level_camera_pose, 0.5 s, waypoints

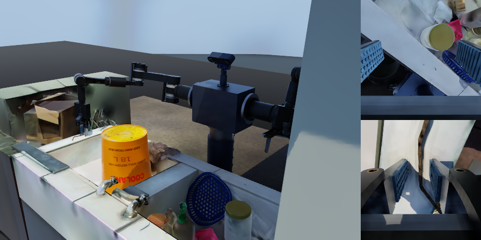R -621 802 1940, -3 100 -1, -90 -3 43, 28. L 407 608 1238, -20 96 -19, -98 -20 3, 84. Base. Camera 818, 0 34 94, 100 0 0
R345701735497600499410497543028 L602652560480596481402480503084 B500500500

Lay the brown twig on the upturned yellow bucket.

R345700735497600499410497544000
